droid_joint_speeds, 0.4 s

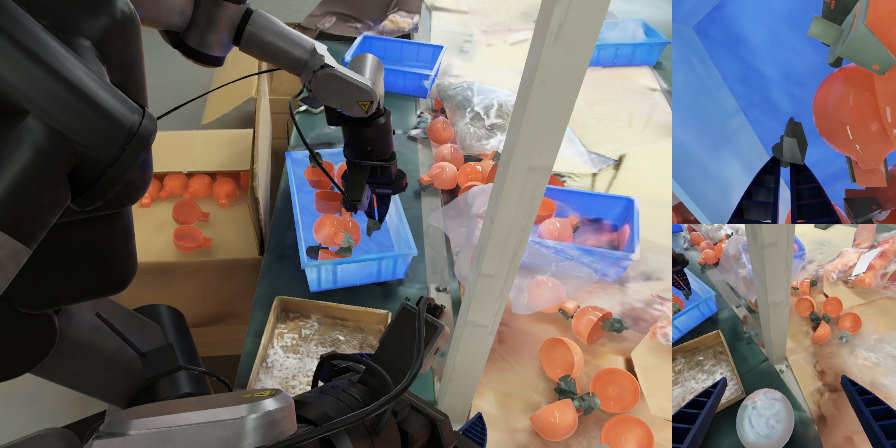R joints 47 -37 -46 -125 75 -59 33, 241 -405 259, 74 33 -59, 41 -91 0, 102. L joints -71 21 -75 -41 -99 -57 11, 474 65 29, 7 -14 -99, -70 69 -15, 7. Camera 14 -645 774, 34 66 -67, 89 -46 0

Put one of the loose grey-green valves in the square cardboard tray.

[0.00, 0.00, 0.00, 0.00, 0.00, 0.00, 0.00, 0.00, -0.11, 0.28, 0.00, -0.52, -0.02, -0.17, -0.29, 1.00]
